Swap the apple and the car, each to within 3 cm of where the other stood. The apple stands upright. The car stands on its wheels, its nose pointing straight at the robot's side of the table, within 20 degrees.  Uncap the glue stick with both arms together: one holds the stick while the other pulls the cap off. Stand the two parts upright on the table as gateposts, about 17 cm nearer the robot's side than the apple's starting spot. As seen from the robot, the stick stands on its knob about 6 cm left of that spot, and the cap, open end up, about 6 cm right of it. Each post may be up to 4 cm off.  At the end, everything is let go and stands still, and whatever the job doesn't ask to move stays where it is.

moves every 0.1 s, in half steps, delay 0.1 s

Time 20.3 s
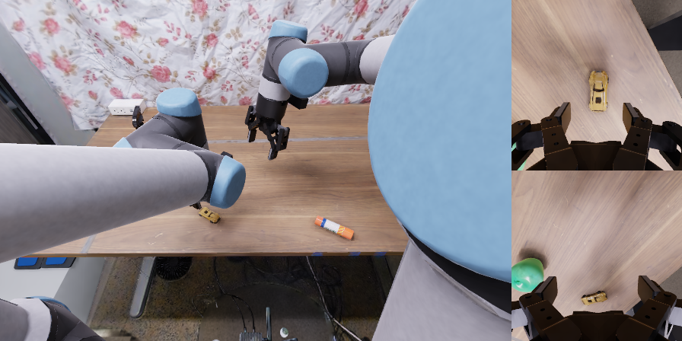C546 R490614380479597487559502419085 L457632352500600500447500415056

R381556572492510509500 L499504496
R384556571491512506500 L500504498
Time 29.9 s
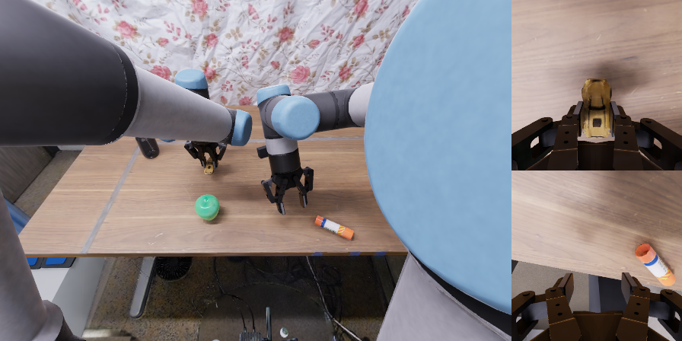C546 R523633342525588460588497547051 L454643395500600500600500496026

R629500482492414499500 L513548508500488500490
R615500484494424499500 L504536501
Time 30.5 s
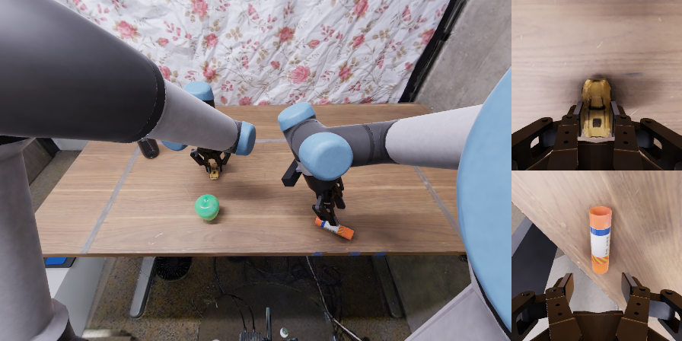C546 R547634339544587475549500587051 L456650396501600500600499502026

R506494501
R502496500
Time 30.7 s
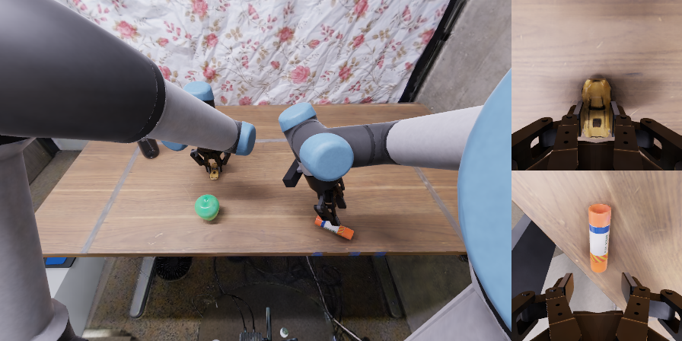C546 R547634339544586476548500588051 L456650396501600500600499502026

R502496500
R502496500
R502496500
hold
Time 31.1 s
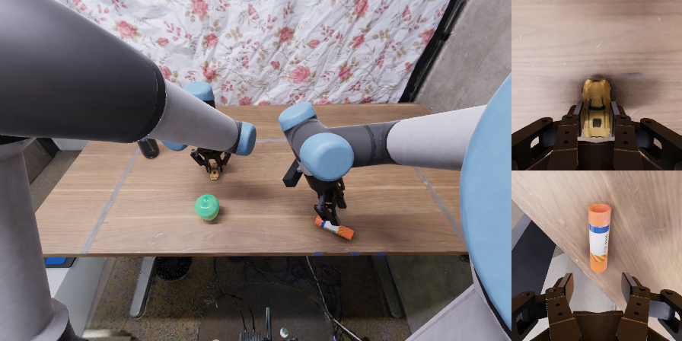C546 R547634339544586476548500588051 L456651396501600500600499502026

hold
hold
R511510498500502500500 L500500498500500502530
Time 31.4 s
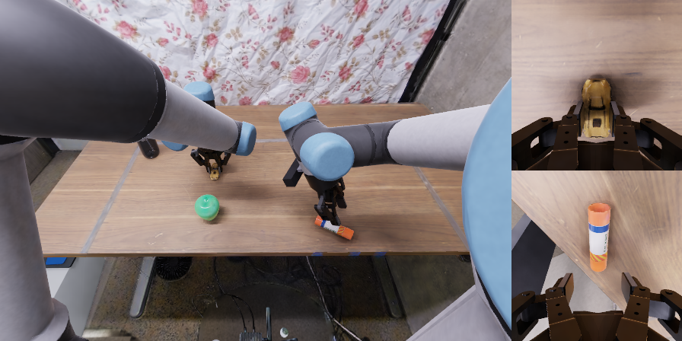C546 R547633339544586476548500588051 L456651396500600500600500502026

R519522495 L500500498500500502530
R531550487 L500482500500500500530
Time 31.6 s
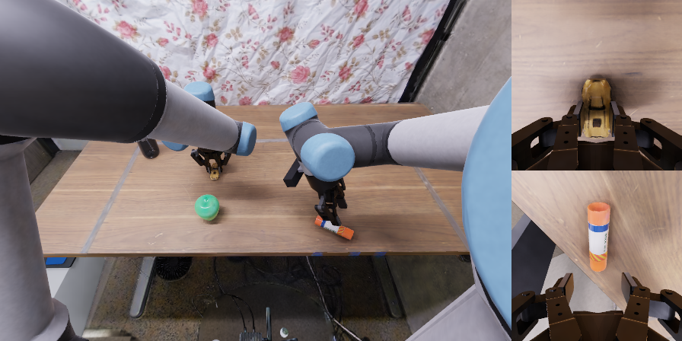C546 R549635338544586476549500587051 L456651396500600500600500501033

R536570482 L500464500500500500522
R536574480 L500422502500500500511
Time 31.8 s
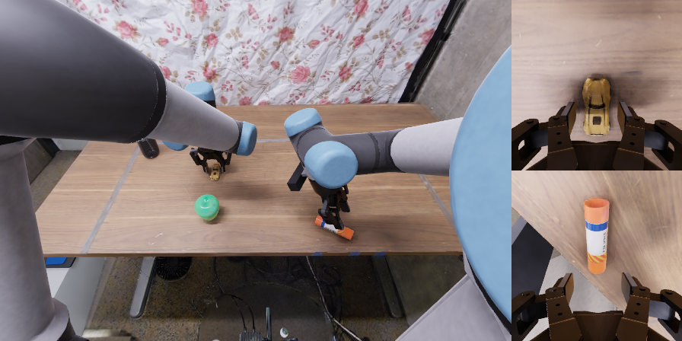C546 R552641337544586476549500587051 L456649395500600500600500501055

R531564483 L500394502
R520540489 L501380504
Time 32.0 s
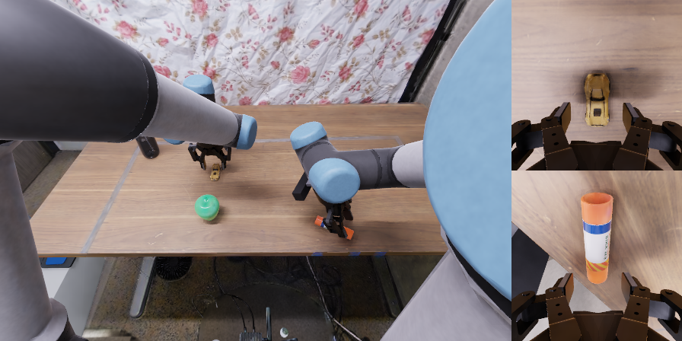C546 R555646335544586476549500587051 L456640395499600499600501501056

R511526494 L499390504
R504510499 L499426504
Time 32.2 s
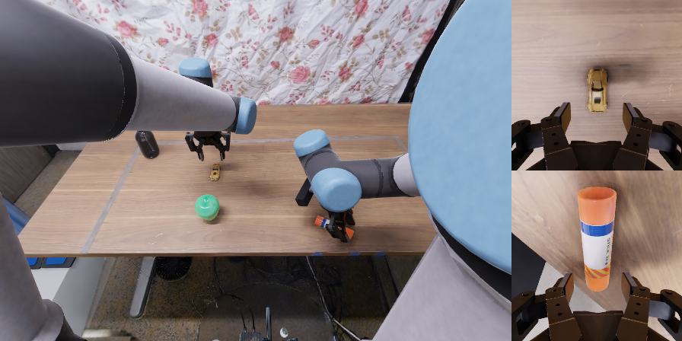C546 R556649335544586476549500587051 L456631395499600499600501501056

R502506498 L499456504
L499484504
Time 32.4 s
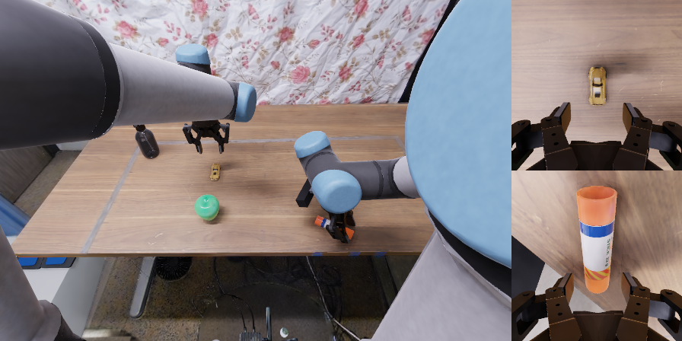C546 R556649334544586476549500587051 L456627395499600499600501501056

L499486504
L499490504
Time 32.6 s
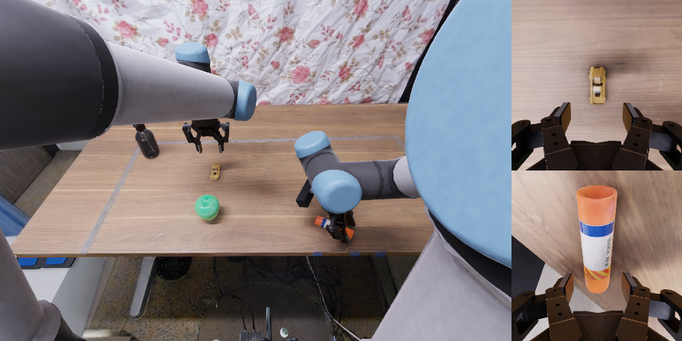C546 R556649334544586476549500587051 L456627395499600499600501501056

L499490504
L499490504
L499492504
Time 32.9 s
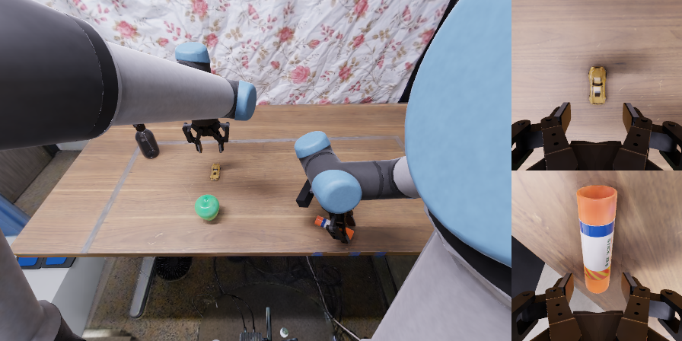C546 R556649334544586476549500587051 L456626396500600499600500501056

L500494502
L500496502
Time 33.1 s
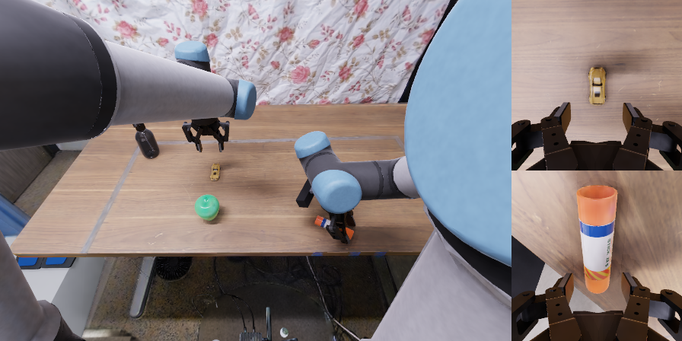C546 R556649334544586475549500587051 L456626396500600500600500501056

hold
hold
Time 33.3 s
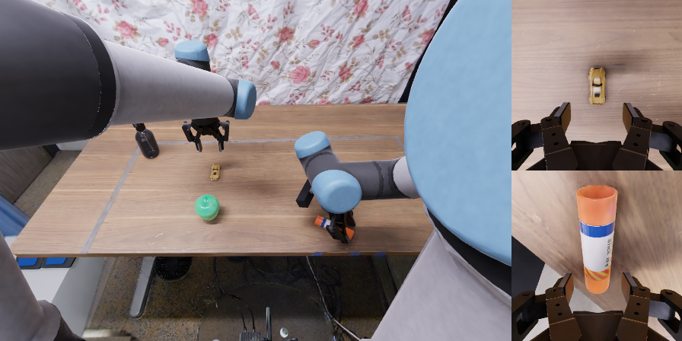C546 R556649334544586475549500587051 L456626396500600500600500501056

hold
hold
R500500500500502500460 L496494489498498489500
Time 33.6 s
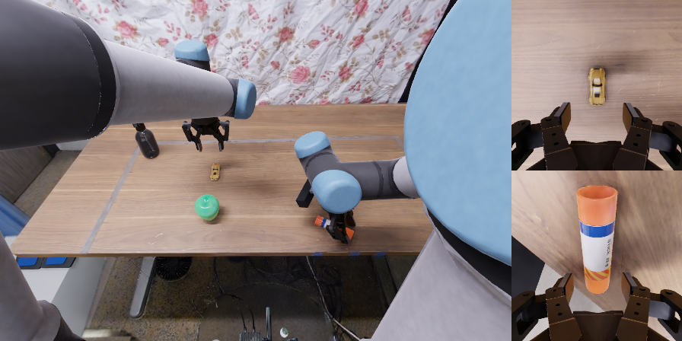C546 R556649334544586475549500587051 L456626396500600500600500501056

R500500500500502500460 L494488479496498479500
R500500500500500500460 L486476451492496452490
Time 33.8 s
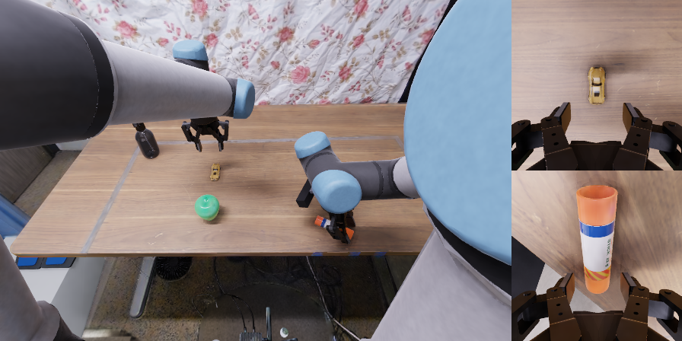C546 R556649334544586475549500587034 L455625394505600499600495502056

R500500502500500500466 L481466434490496433490
R498480500500500500475 L476456417488494417490
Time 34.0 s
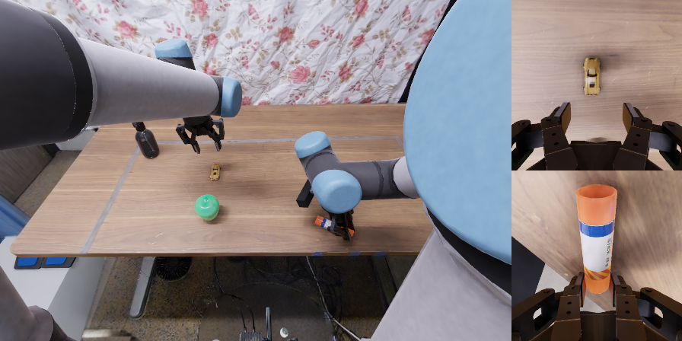C546 R556649334544586475549500587025 L454622389525597496597475504046

R498466502502500500475 L476454417486496416500
R484434507505492505475 L473454412487494414500
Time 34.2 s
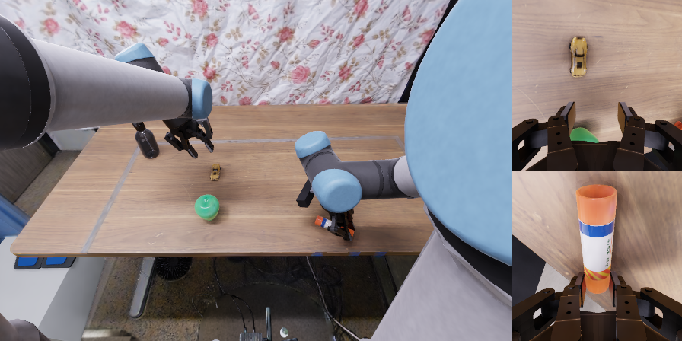C546 R556647334544586475549500587025 L452617381550586493587451507046

R469418517510482510490 L473452414487494414500
R433424533521460520490 L474454416488494417500
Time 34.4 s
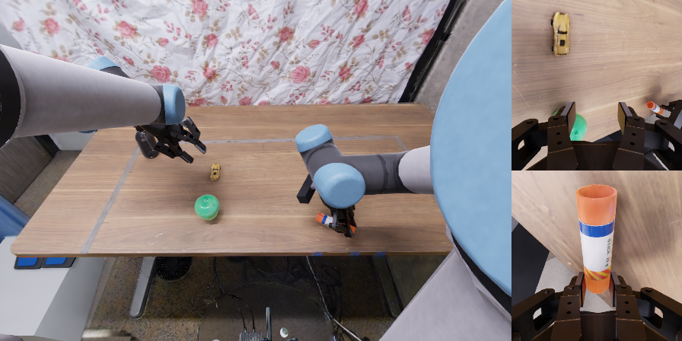C546 R554640335543588479545500589025 L449613373571569491570429511046

R407444542530444526490 L475456422487496423500
R385462551535430533490 L481472446491496446500
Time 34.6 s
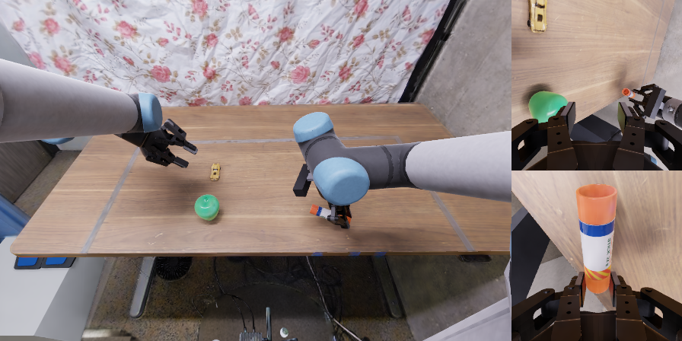C546 R547635339538592493530495595025 L447608366587549490550415515046

R381466552537428533490 L488486467494498466500
R377468551536426535490 L496498487498500487500
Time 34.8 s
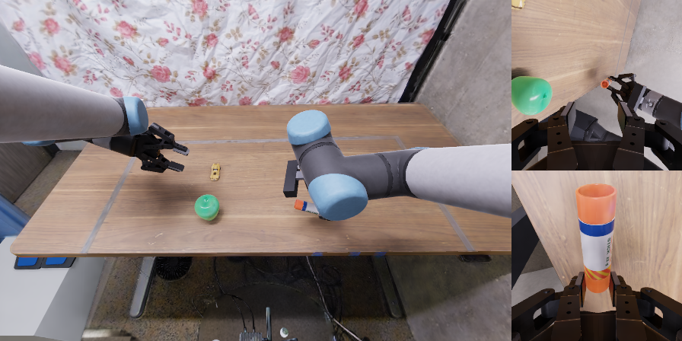C546 R536632344528595511509486599025 L446606363592537490539409517046

R377468549537428533490 L499504494497500493500
R377466549536428535490 L500506500
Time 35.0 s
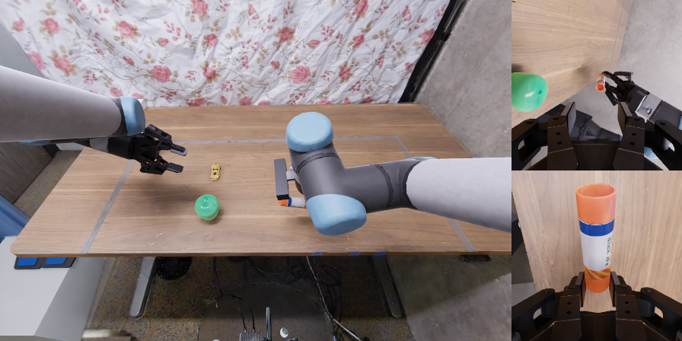C546 R525630348513595527489474596025 L445606362593535489537409517046

R378466547536428535490 L500506500
R376468547536426535490 L500504498
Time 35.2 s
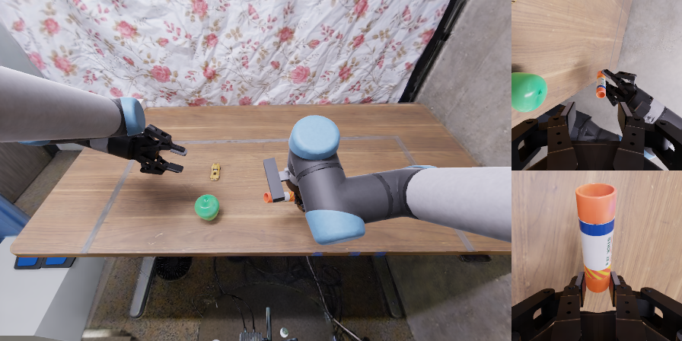C546 R514627353495592539471461588025 L445606362593535490536408518046

R376468545535426533490 L500504498
R378470545535428533490 L500504498
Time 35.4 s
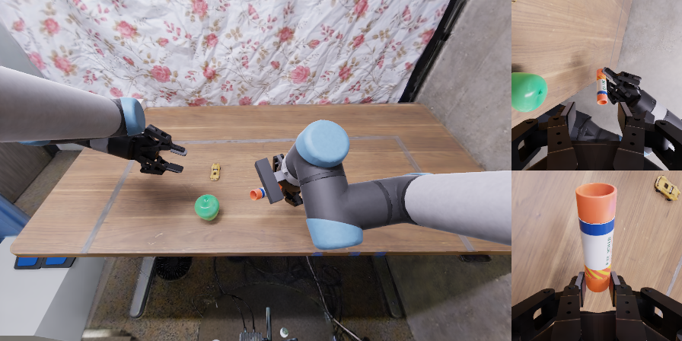C546 R503624357475585546457448574025 L445606362593535490536409518046

R380468546535428533490
R380468548536428535490
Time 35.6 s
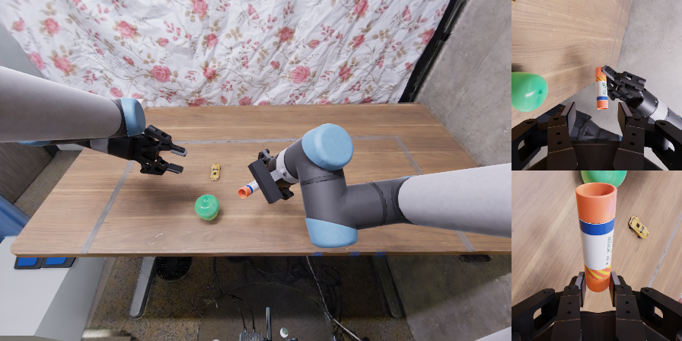C546 R492621361456577547448436556025 L445606362593535490536409518046

R380466548536428535490
R380468546536428535490
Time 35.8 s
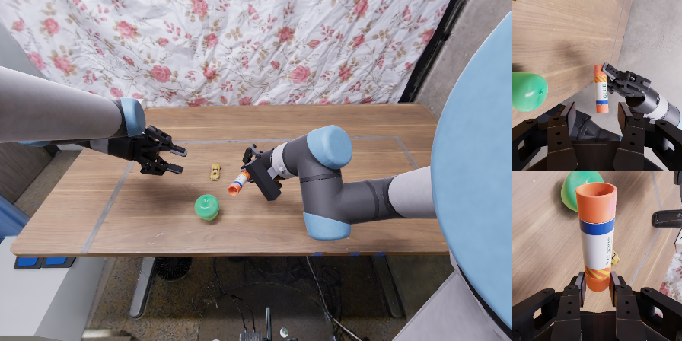C546 R481618366438566543445424536025 L445606362593535489536409518046

R380466546537428533490
R386468545535430533490
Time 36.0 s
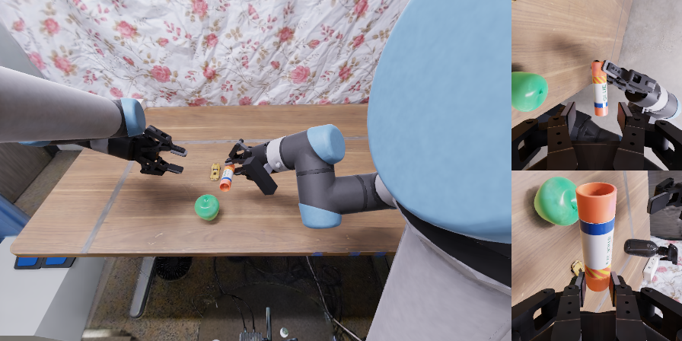C546 R470616370422554533448416514025 L445606362593535489536409518046

R391468542533434530490
R420476528524452523490
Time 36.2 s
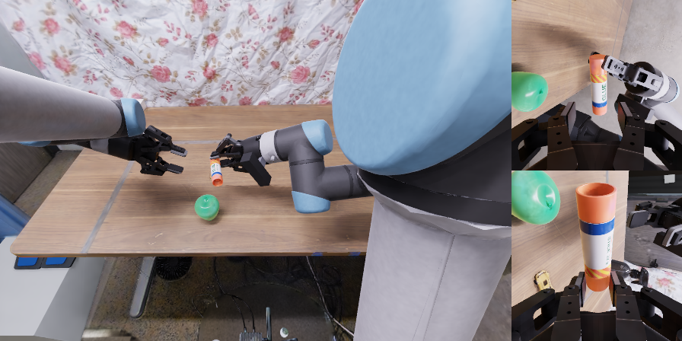C546 R460613374412542521456411495025 L445606362593535489536409518046

R444484518516468515490
R477494506505486507490
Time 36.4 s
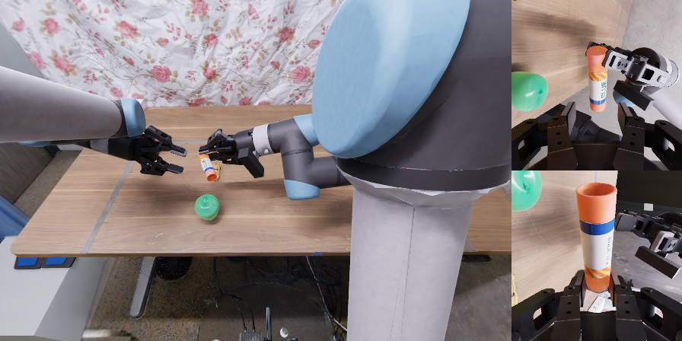C546 R455611376408537513462409484025 L445606362593535489536409518046

R487496502502494502490
R496498497
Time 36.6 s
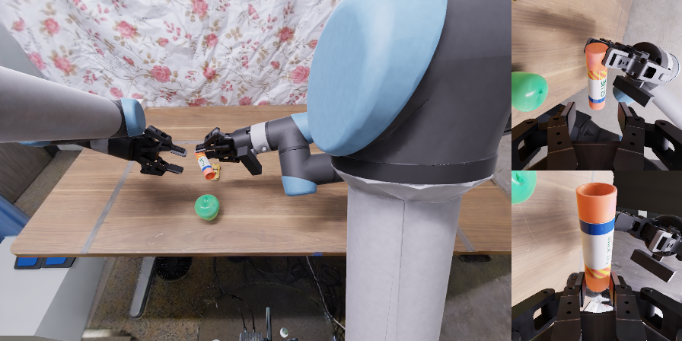C546 R454611376407535511463409483025 L446606362593535489536409518046

hold
R496496497
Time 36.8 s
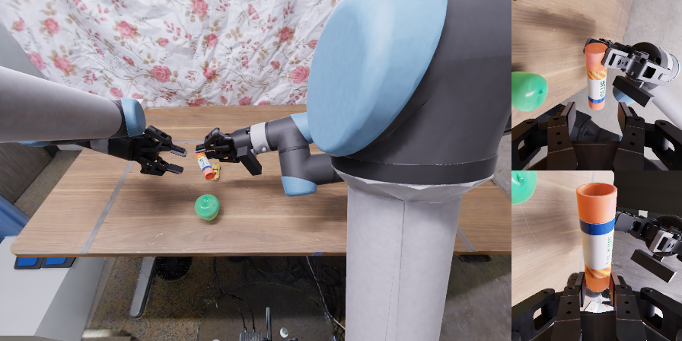C546 R454611376407536511463409483025 L446606362593535489536409518046

R496496497
R498496500
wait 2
